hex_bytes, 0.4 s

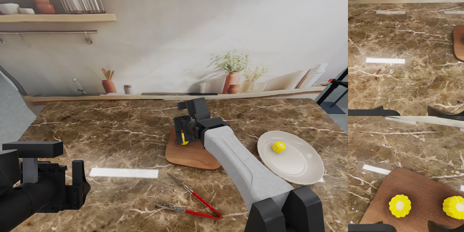R 65 539 382, -16 75 64, 97 0 24, 74. L -258 421 138, 0 71 70, 100 0 0, 74. Camera 625, 0 73 69, 100 0 0

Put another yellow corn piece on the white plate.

8008008007FF80980B000800800800800800800008
